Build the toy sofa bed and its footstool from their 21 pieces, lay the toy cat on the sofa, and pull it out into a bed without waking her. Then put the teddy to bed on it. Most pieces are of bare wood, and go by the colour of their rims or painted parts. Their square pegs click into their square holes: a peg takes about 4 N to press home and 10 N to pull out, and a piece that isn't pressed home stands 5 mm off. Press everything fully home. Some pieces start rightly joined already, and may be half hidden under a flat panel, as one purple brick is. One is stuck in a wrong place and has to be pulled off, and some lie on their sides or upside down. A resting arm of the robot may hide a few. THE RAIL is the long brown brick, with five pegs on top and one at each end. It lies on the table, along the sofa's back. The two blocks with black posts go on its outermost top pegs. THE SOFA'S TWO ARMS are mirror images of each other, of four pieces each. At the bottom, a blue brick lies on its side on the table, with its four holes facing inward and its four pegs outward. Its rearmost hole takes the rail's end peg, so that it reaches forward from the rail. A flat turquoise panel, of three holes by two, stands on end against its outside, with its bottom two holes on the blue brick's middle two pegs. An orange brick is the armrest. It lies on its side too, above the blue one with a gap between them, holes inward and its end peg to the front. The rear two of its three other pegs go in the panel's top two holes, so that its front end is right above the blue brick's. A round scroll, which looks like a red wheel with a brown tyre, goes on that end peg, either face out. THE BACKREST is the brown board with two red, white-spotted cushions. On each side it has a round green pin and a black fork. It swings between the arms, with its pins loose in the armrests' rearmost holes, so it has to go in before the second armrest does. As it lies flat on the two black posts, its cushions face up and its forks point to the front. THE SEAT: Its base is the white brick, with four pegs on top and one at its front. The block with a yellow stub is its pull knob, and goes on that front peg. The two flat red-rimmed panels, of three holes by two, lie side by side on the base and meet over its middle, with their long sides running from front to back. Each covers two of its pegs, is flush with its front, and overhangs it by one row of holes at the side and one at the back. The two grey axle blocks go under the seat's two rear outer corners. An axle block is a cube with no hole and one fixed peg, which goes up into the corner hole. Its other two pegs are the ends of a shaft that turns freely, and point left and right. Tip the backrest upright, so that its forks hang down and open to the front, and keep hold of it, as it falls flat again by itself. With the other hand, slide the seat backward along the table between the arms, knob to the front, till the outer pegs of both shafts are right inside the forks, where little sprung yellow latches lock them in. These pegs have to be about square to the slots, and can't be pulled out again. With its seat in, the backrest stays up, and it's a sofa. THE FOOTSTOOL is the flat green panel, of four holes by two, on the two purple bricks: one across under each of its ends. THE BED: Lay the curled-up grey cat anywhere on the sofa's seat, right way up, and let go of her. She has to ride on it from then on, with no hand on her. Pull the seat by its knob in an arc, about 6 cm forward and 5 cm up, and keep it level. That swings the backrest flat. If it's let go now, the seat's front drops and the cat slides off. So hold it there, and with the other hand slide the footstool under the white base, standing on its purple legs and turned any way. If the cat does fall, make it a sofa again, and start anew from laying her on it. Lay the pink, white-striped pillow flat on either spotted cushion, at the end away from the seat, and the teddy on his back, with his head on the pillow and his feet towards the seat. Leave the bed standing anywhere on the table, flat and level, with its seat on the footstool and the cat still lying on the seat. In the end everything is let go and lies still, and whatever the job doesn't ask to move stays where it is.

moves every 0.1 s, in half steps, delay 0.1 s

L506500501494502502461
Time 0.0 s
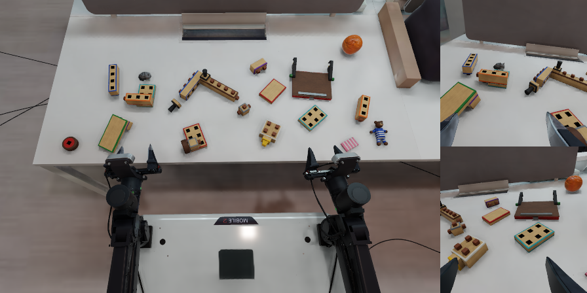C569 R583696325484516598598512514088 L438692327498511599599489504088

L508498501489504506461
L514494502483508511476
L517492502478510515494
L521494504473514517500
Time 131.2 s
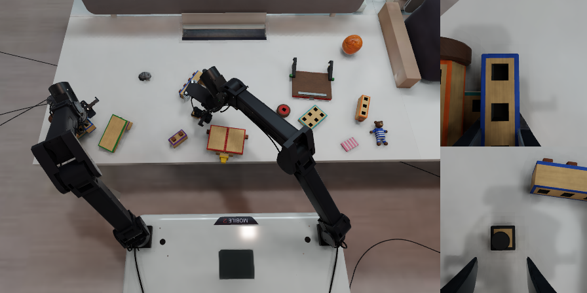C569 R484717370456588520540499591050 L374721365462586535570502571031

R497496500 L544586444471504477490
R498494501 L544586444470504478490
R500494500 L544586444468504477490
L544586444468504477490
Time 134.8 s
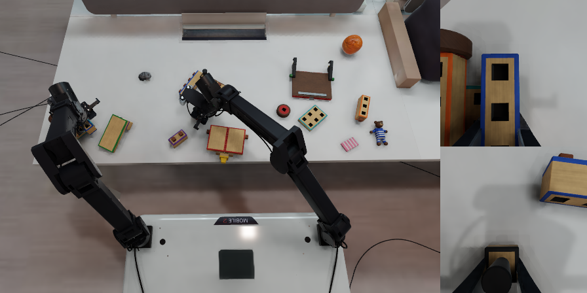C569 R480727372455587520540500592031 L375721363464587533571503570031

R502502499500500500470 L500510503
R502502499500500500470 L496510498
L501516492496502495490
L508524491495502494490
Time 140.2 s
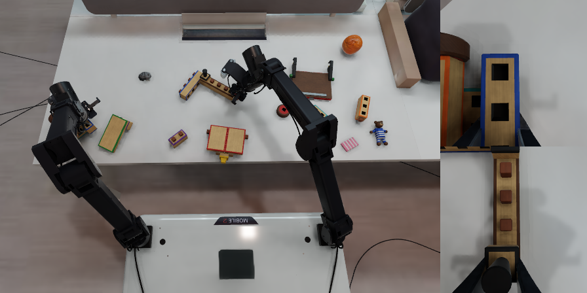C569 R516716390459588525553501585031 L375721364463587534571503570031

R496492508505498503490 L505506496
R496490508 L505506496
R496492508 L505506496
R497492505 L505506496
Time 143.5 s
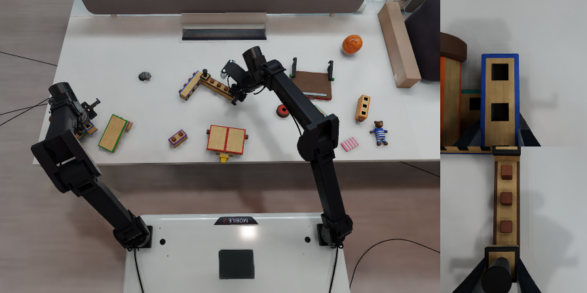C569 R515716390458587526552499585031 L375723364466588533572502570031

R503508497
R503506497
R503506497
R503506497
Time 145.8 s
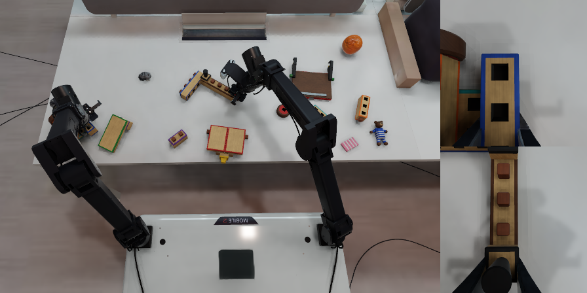C569 R516718390459588526553500585031 L375724363463587534571503570031

L541568449474502480490
L541568449474502480490
L540568450472502479490
L541568449472502479490
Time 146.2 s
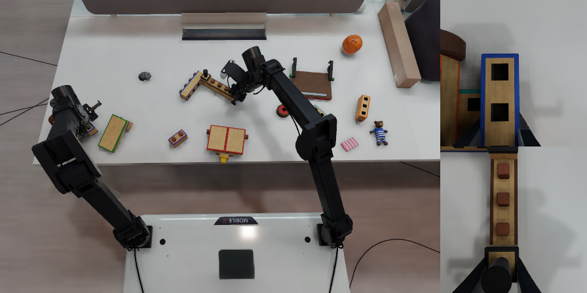C569 R516718390459588525553500585031 L375724363463587534571503570031

L541568449472502479490
L541568449474502480490
L541568449474502480490
R505514493497502497490 L528544467482502487490
R510528487493502495490 L515522483491502492490
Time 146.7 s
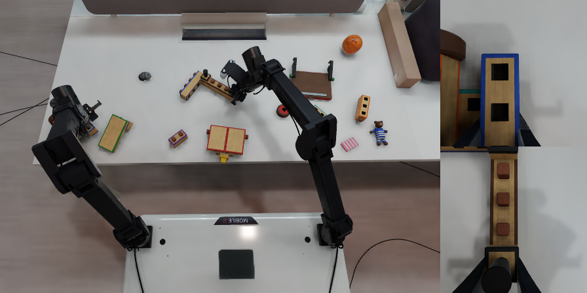C569 R516718390459588525553500585031 L375724363463587534571503570031

R511528488493502495490 L516522485491502492490
R516534482490502490490 L506510495495502497490
R521550472486502488490 L498494507501500502490
R525562467483502485490 L498496504500500500520
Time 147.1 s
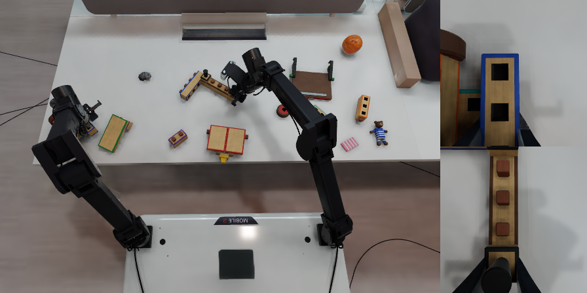C569 R516719390459587526553500585031 L375724363463587534571503570031

R530572463479502484490 L500498503500500500520
R530570463479502484490 L499498506502502499516
R530568463479502484490 L505500509
R528568465478502482490 L512484506
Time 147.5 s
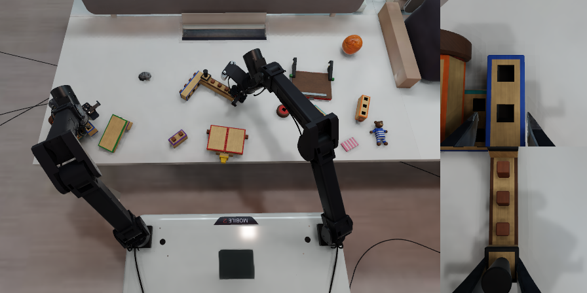C569 R516719390458587526553500585031 L374724362462586533570505571049

R527568463478502482490 L521470504
R528568462478502482490 L520474502
R530568463479504481490 L518472503
R530568463479504481490 L517474499
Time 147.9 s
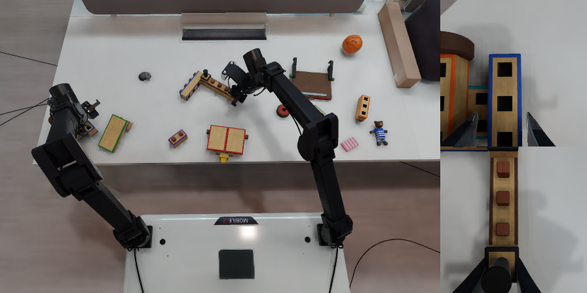C569 R516719390458587526553500585031 L375720361462586533571504570050

R530568463479502481490 L516472500
R530568463479502481490 L511480504
R530568463479502481490 L513486503
R530568463478504482490 L514484502
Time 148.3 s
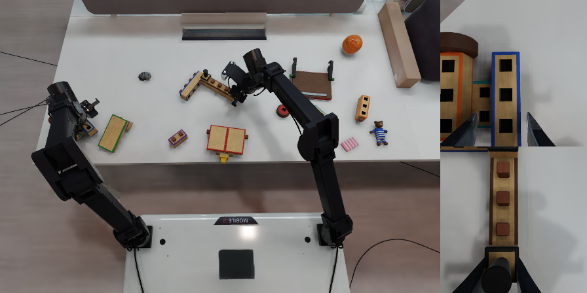C569 R516719390458587526553500585031 L376717360462587533571504570050

R530568463478504482490 L513482503
R530568463479502481490 L513482503
R530568463479502481490 L513482503
R530568463478502482490 L511482504
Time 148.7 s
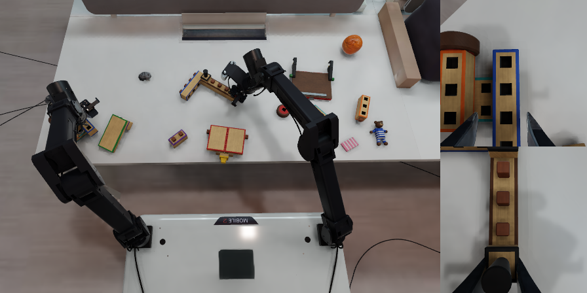C569 R516719390458587526553500585031 L377714360463587533572504570050

R530568463478504482490 L508488504
R530568463478504482490 L507494505
R530568463479502481490 L508496507
R530568463479502481490 L508496507
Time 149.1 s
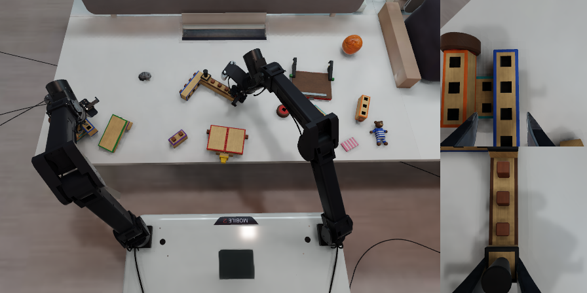C569 R516719390458587526553500585031 L378713359463587533572504570050

R530568463479502481490 L508496507
R530568463478504482490 L507496505
R530568463478504482490 L507496505
R530568463479502481490 L504496505
R530568463479502481490 L503498503
R530568463479502481490
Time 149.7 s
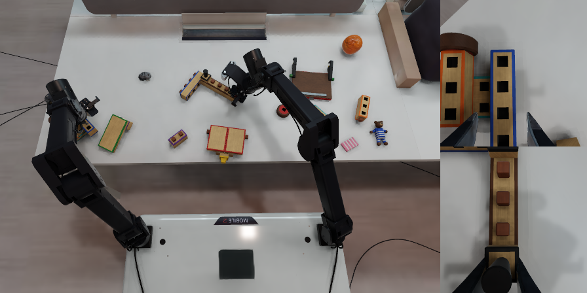C569 R516719390458587527553500585031 L378712360463587534572503569050

R530568463478504482490
R530568463478504482490
R518544475487502487490 L502502496499506498531
R508518488495500494490 L504504492497512497531
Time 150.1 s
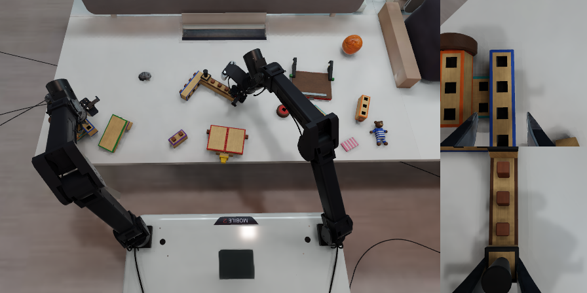C569 R516719390457586527553500585031 L379712360464587535572502569056

R502506496497500497490 L507506484493522495517
R494492502503500500490 L514510479492528493500
R496494501503500500520 L518512475492536493500
R498498501502500499520 L521510475494540492500
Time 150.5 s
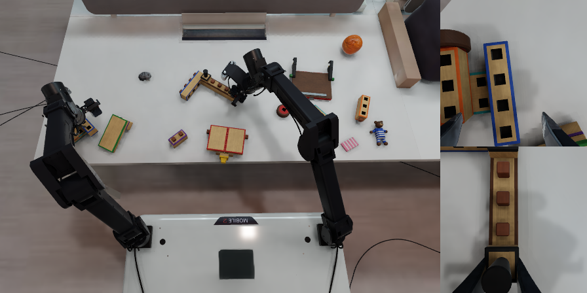C569 R516719390458587527553500585032 L380712358472589537581501559080

R498496501502500499516 L521510475497542493500
R496492501 L523510474498542491500
R499476498 L524510473499544493500
R506460495 L526510474502544493500
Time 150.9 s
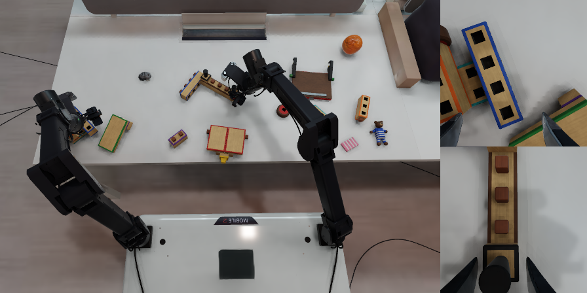C569 R516720390459587526553500585049 L384713353486590541593497538080

R511448491 L527510476506544495500
R514440492 L525508477508542494500
R514442492 L525506477512542496500
R512446490 L526508474515542496500
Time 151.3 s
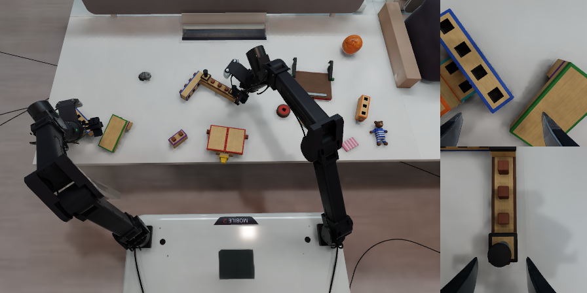C569 R519714389459588526554500584049 L389714349500589546599493513080

R526460494500506503500 L525508477517542496500
R540474496498512501500 L525506480519540498500
R559486494496518501500 L523504481520538499500
R572490496494524499500 L522502482523534500500
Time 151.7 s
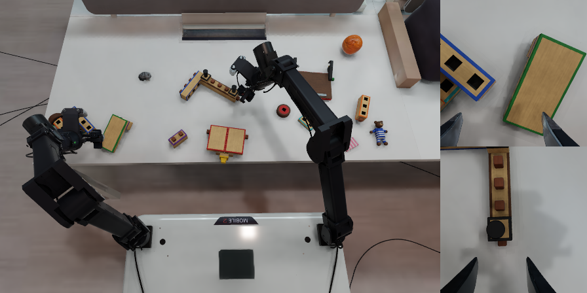C569 R525709387461588526557501582049 L393715344514584553599491489080

R557486500497520500500 L518502488518526501500
R557486500498520501500 L517502489518524501500
R562490494496522501500 L517502489518522501500
R573490495496526501500 L517502486520522499500
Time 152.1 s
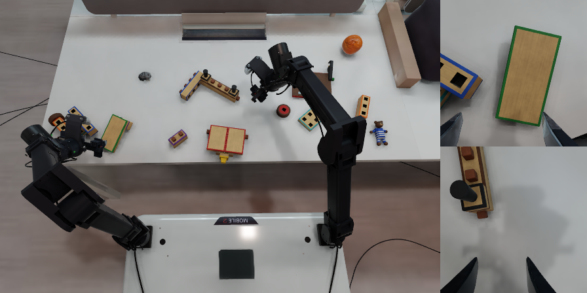C569 R538710386466590527568504573049 L396715341522578559596493473080

R548488500500518500500 L513500494514516499500
R546488499499516498500 L513500494514514499500
R553490496497520500500 L515502493516516500500
R575490494494526499500 L517504489518516501500
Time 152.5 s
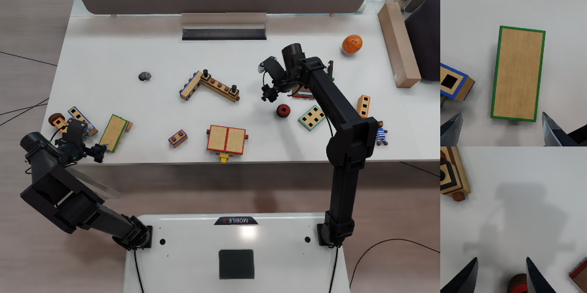C569 R549710385471591528577505564049 L398715339527573563593497463080

R554490497497518500500 L512502496513512500500
R547490495497516500500 L511506501510508500500
R554492490494520499500 L513510503510508500500
R574492489493526498500 L515516503509508498500
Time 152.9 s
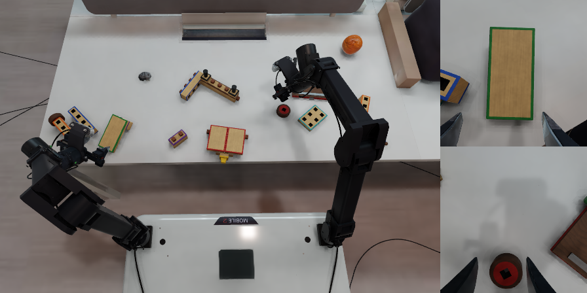C569 R560710384475593527584507554049 L399716338530569566591501458080

R553492496496518498500 L511510504507506497500
R549492494496516498500 L510506502505504496500
R555492492496520498500 L508504501505504496500
R575492491494526499500 L507504499
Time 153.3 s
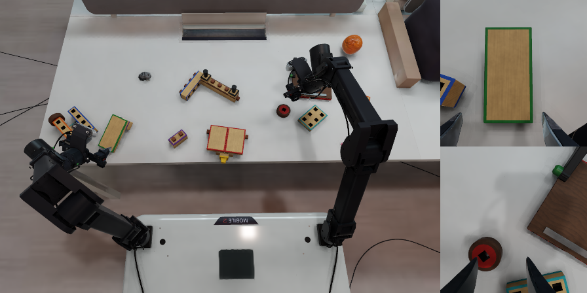C569 R572710383480594526590507542049 L400717339531567567590503456080

R552492494497518500500 L507504499
R548492492496516498500 L507504499
R555492492496518498500 L504502499
R575492491493526498500
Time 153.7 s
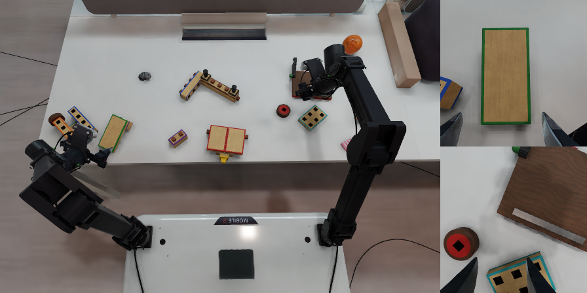C569 R584710381484596525595508530049 L401718339532566568589502455080

R553492496496518498500
R547494495496518498500
R555500492493520498500
R576500490492526496500
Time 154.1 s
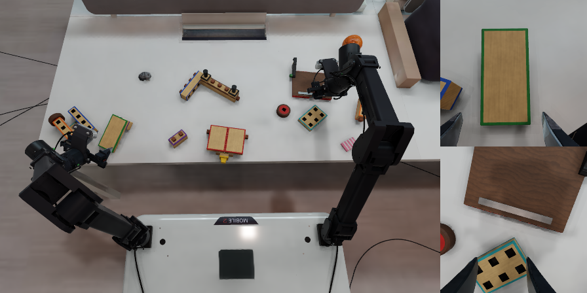C569 R595710380489597523598507517049 L401717339533566568589502455080

R553498493496518498500
R547498495494516499500
R556498496494518499500
R575500491492526499500
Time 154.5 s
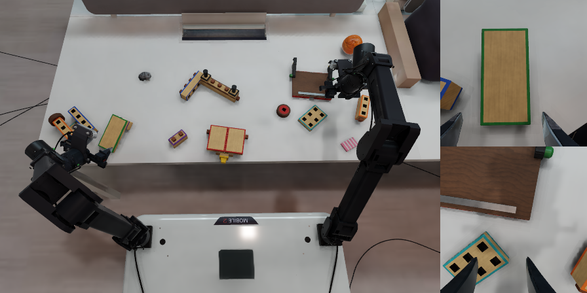C569 R607710379493598521600506505049 L401717339533566568589502455080

R552500491493518498500
R547500491493516498500
R553498493493520498500
R574498489492526496500
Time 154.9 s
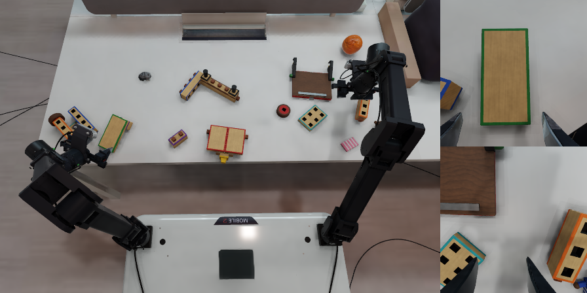C569 R618710378496598517600505492049 L401717339533566568589502455080

R554498490493518498500
R539500491494514499500
R533500494494514499500
R538500493496514498500
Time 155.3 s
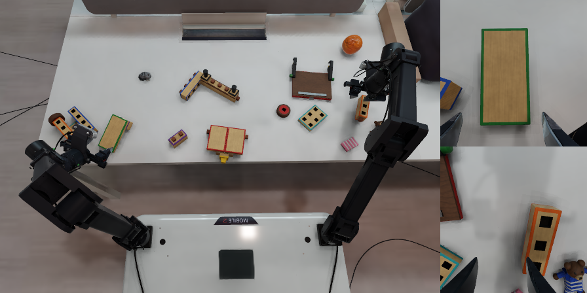C569 R629710377500599513598503480049 L401718339533566568589502455080

R538500490496512498500
R528498493497510500500
R515498496497506500500
R507504497497504500500
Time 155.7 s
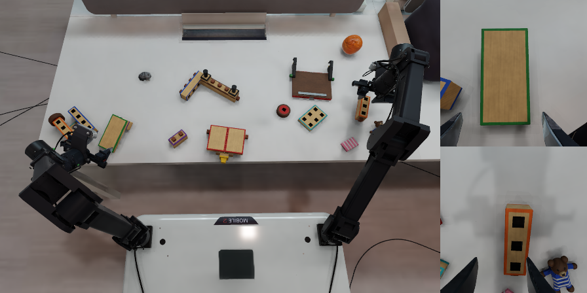C569 R636710375502599511596502473049 L401718339533566568589502455080

R507506497499504498500
R510508497499506498500
R513508500
R514510499500506500500
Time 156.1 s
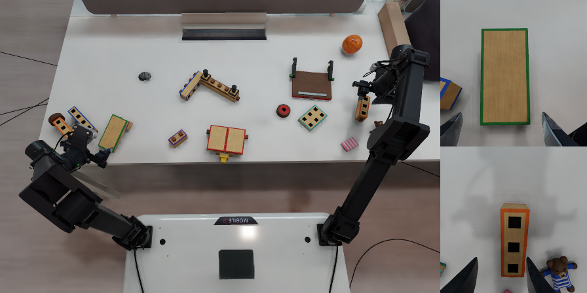C569 R637712375501599510596501471049 L401718339533566568589502455080

R512508498
R507502499
hold
hold
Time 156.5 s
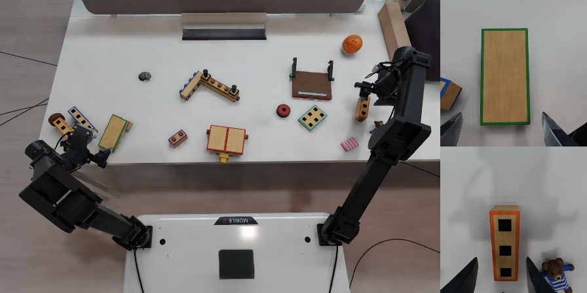C569 R639713374502600510595501469049 L401718339533566568589502455080

hold
R500518500496502501500 L505514509
R500534500491502502500 L508526517
R502528499493502501500 L505520516
R499520498494500502500 L501516514
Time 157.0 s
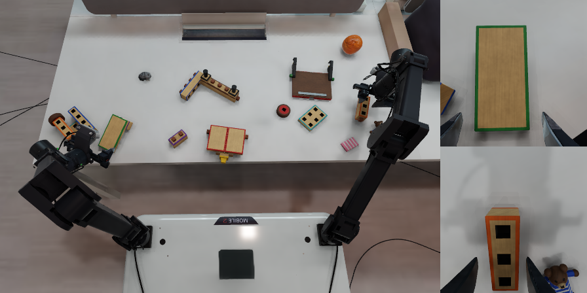C569 R639717374501600507595501468049 L402720340534566567589501454080

R497516500494500502500 L500518516
R497522497494500502500 L501520514
R497518497494500502500 L499516511
R497514500 L498514510
